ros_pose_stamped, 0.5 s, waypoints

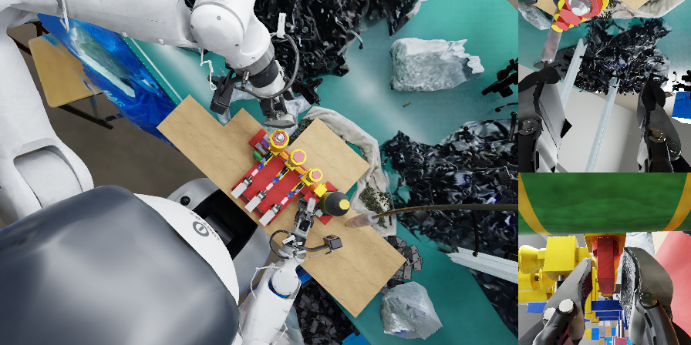R 341 -160 133, 93 37 -1, -1 0 -100, 22. L 411 50 416, 6 -54 -84, 81 52 -27, 58. Camera 241 -31 985, 6 6 -100, 69 -73 0
right_pose: {position: {x: 0.3413, y: -0.1602, z: 0.1332}, orientation: {x: -0.587, y: 0.400, z: -0.396, w: 0.581}}
right_gripper: {position: 0.0221}
left_pose: {position: {x: 0.4112, y: 0.0497, z: 0.4161}, orientation: {x: 0.431, y: 0.858, z: -0.236, w: 0.152}}
left_gripper: {position: 0.0577}

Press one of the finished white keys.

right_pose: {position: {x: 0.3258, y: -0.1655, z: 0.1335}, orientation: {x: -0.587, y: 0.398, z: -0.396, w: 0.583}}
right_gripper: {position: 0.0231}
left_pose: {position: {x: 0.4112, y: 0.0496, z: 0.4162}, orientation: {x: 0.431, y: 0.857, z: -0.236, w: 0.152}}
left_gripper: {position: 0.0585}
